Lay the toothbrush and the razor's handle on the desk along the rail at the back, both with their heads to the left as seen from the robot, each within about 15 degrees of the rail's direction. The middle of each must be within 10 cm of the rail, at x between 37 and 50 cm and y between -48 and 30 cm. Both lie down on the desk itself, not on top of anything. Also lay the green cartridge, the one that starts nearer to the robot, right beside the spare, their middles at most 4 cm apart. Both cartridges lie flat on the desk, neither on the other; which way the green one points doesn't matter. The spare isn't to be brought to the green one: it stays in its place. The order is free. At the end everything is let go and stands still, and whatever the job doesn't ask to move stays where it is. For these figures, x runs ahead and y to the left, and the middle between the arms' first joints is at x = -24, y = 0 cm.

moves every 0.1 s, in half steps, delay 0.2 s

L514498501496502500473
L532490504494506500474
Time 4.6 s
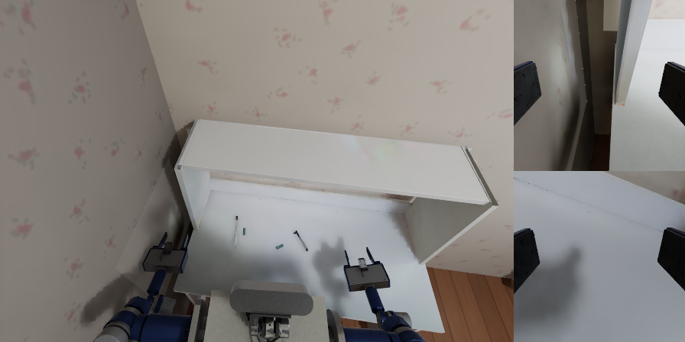C551 R615778362507538592596474503086e619757220 L413771378505533594600501494086e404761235

L558492504488512503490
L580500503482518505500
L601504506480522507500e492538593
L613510507477524509500
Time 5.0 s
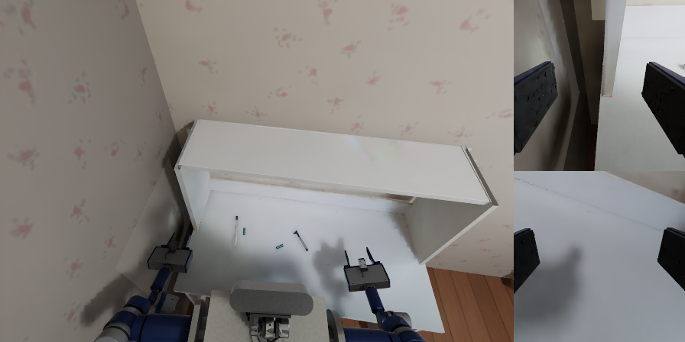C551 R615778362507538592596474503087e619757220 L422772377510542590599502489061e403764241

L619510507477526511500
L617506511479526509500
L619512507479528509500
L621512507479528511500
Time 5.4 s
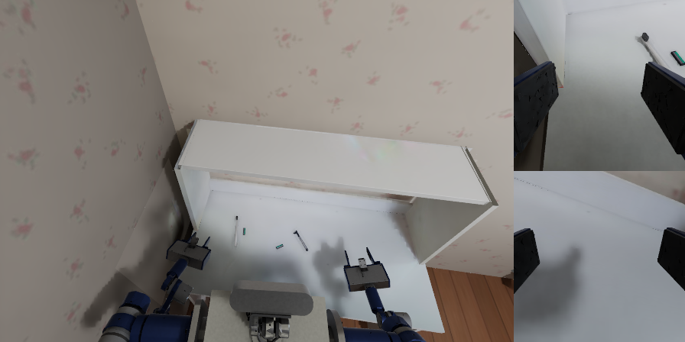C551 R615778362507538592596473503087e619757220 L444776378520559578595507470060e406772264

L621514507479528513500
L623514507481528513500
L623516507481528513500
L621516505481530513500
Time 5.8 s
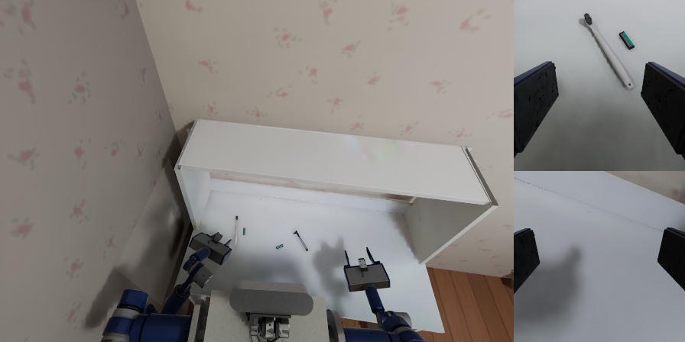C551 R615778362507538592596473503087e619757220 L468782378527574561587509451060e418772288

L619518505481530515500
L621516505481530515500
L621516505481530515500
L617522505479528517500
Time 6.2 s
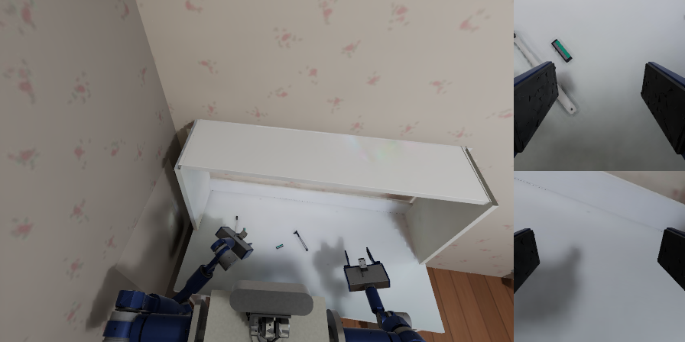C551 R615778362507538592596473503087e619757220 L496790379528588539571508430060e436764307

L615518505481528517500
L610516503483528515500
L594514504485524513500
L582512503487520511500
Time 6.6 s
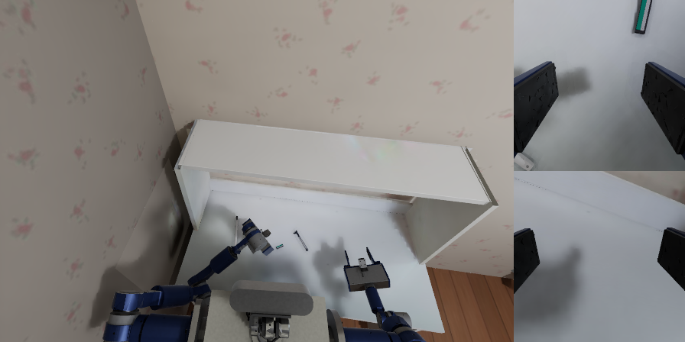C551 R615778362507538592596473503087e619757220 L518797379520596518554504416060e452749320

L560506504491514509500
L544502505496510504500
L528498506500506500500
L516496503
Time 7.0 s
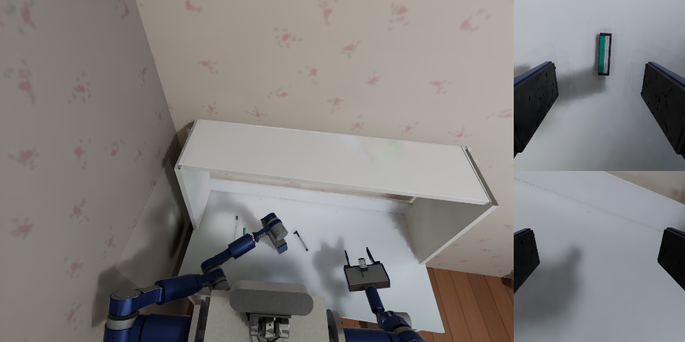C551 R615778362507538592596473503087e619757220 L530801379515599507545500411060e463734327

L510494503
L508494504
L506494504
L506492502
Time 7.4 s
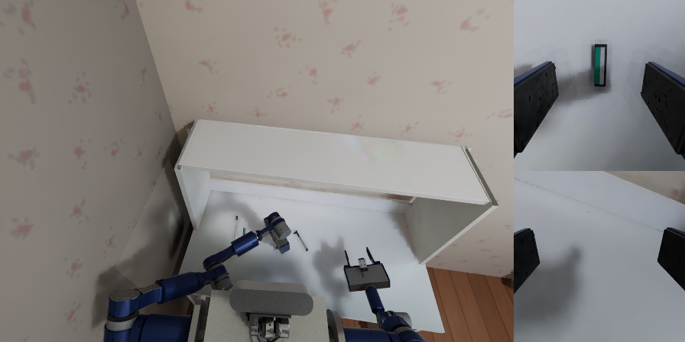C551 R615778362507538592596473503087e619757220 L531802379515599507544499410060e465731328

L506492502
L506492504
L504494502
hold
hold
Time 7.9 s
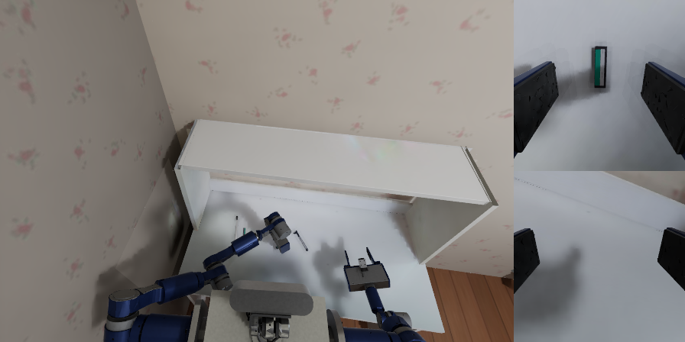C551 R615778362507538592596473503087e619757220 L531801379515599507544499410060e465731328

hold
hold
L502504502500502500478
L504506502500502500478
L506506502502500498491
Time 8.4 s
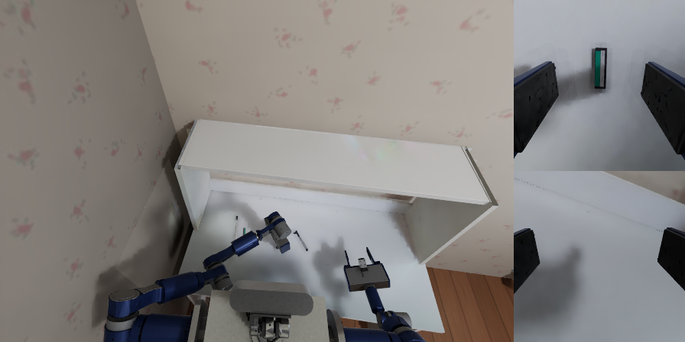C551 R615778362507538592596473503087e619757220 L532801379516599507543500410047e466730328

L506508504
L506508502500500498500
L504508502
L504508502502500498500
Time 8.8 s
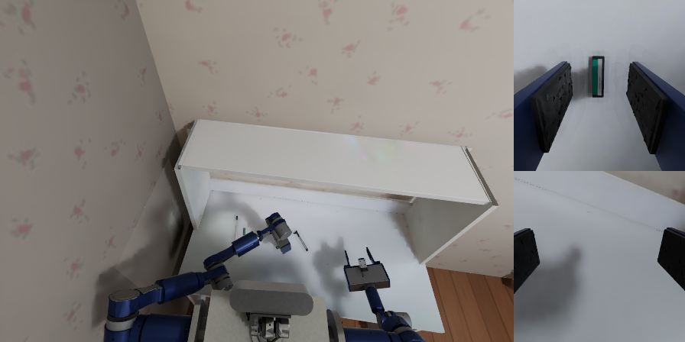C551 R615778362507538592596473503087e619757220 L533802380517598508543500410039e466730328

L504508502
L502510500
L502506502
L500506502
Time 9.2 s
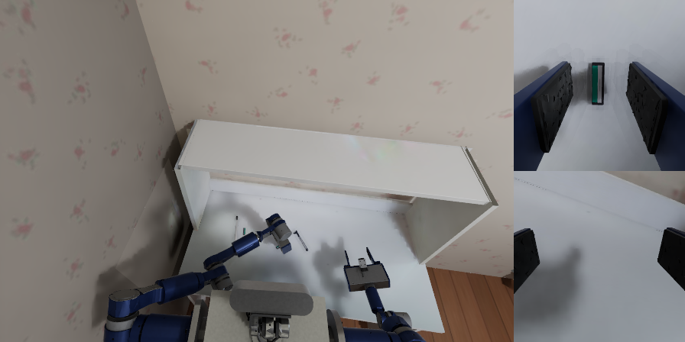C551 R615778362507538592596473503087e619757220 L534804380518598508543500410038e466730328

L500508498
L500508500
L500508500
L500510500
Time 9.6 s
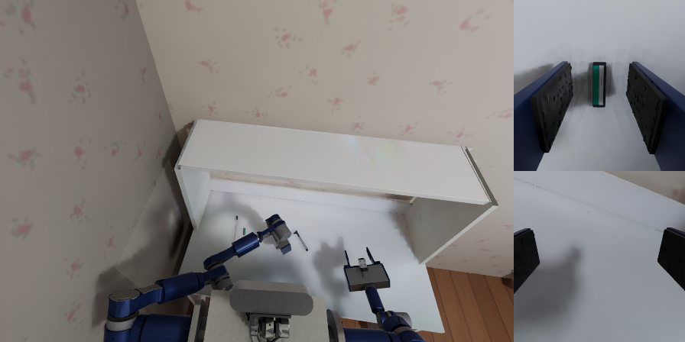C551 R615778362507538592596473503087e619757220 L534806380518598508543500410038e466730328

L500510500
L500506500
L500506500
L500508500
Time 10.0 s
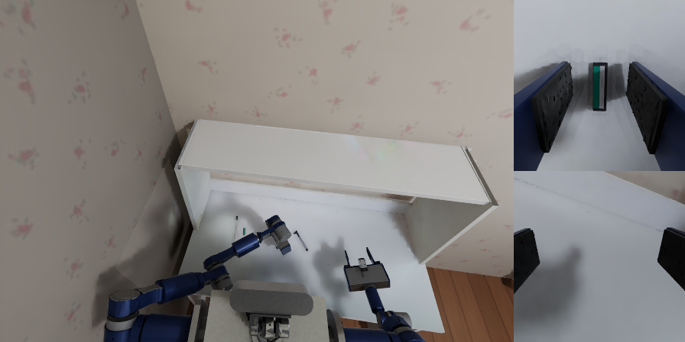C551 R615778362507538592596473503087e619757220 L534807380518598509543500410038e466731328

L500504500
L500506500
L500508500
L500500500
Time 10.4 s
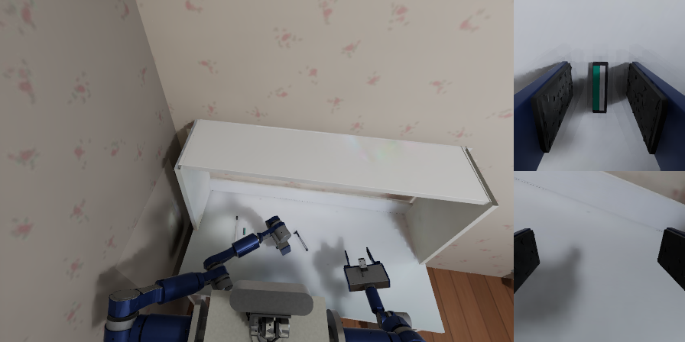C551 R615778362507538592596473503087e619757220 L534808380518598509543500410038e466731327

L500500500
hold
hold
L500500500500500500462
L500500500500500500462
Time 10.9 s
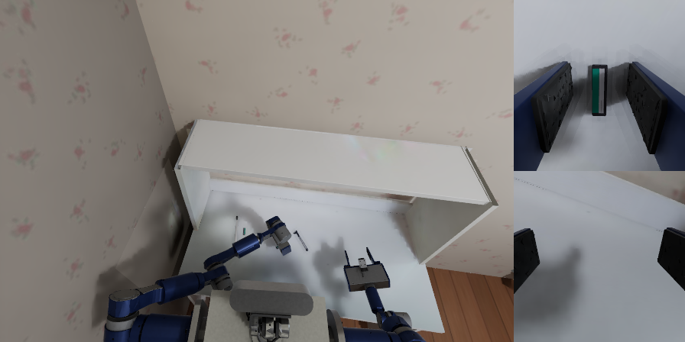C551 R615778362507538592596473503087e619757220 L535809380518598509543500410038e466730327

L500500498500500500485
L500500500500500500491
L500500500500500500491
L500500500500500500491
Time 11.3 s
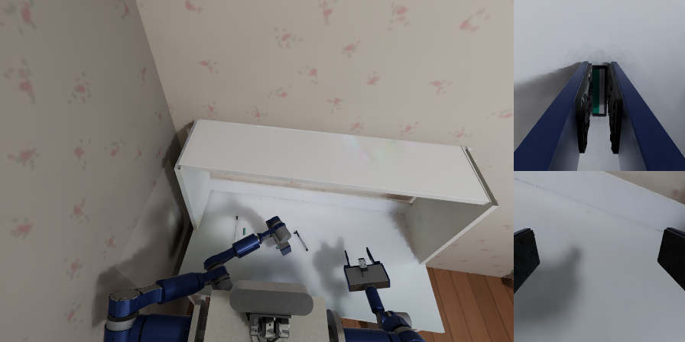C551 R615778362507538592596473503087e619757220 L535808380518598509543500410009e466731327

hold
L494490502500496500491
L490482505500492500491
L479480511498482502491
L469478518498474502491
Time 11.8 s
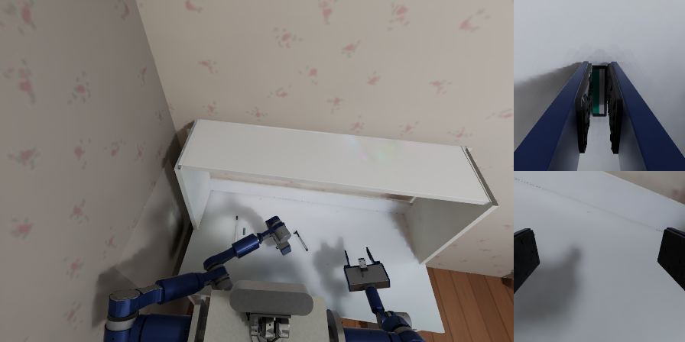C551 R615778362507538592596473503087e619757220 L534807381518598509545500411009e465732327

L453480525498464502491
L444484529498456502491
L436490534498450502491
L434492536498448502491
